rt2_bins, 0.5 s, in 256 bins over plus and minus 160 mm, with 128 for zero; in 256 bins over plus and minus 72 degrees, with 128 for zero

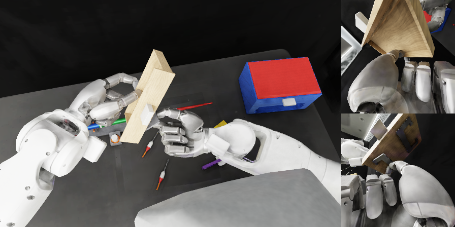R 420 49 346, 32 60 73, 14 -79 59, 0, tips -34 -91 189, -33 -95 188, -19 -77 100, 0 -79 94, 19 -84 81. L 475 66 371, 2 -99 -13, 87 8 -48, 4, tips -37 91 189, -36 101 190, -17 76 101, 2 78 95, 22 81 85. Camera 191 52 875, 38 -8 -92, -20 -98 0

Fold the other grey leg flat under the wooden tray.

0 132 133 138 103 127 139 255 128 128 128 128 128 128 128 128 128 128 128 128 128 128 128 128 128 128 128 128 128 255 128 128 128 128 128 128 128 128 128 128 128 128 128 128 128
